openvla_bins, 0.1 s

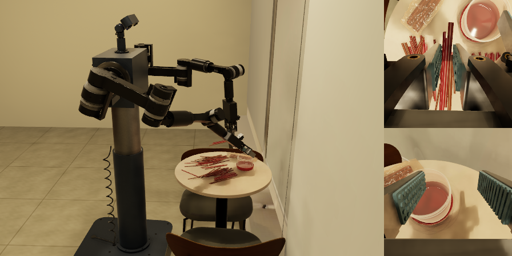R 291 127 1951, 66 48 58, 50 30 -81, 61. L 208 53 2023, 9 93 37, 32 33 -89, 13. Camera 891, 0 -94 -34

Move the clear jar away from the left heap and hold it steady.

127 129 130 128 128 128 180 128 128 128 128 128 128 0
